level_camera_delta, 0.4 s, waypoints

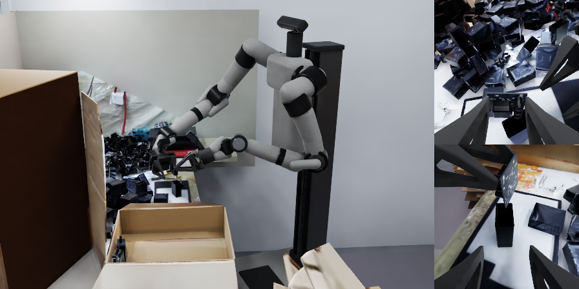R -181 769 1764, 41 37 -83, -90 0 -44, 45. L -141 714 1709, -92 36 -13, -4 23 97, 34. Camera 831, 0 34 94, 100 0 0

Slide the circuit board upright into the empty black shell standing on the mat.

R521523465501498500501 L500499501501501500490
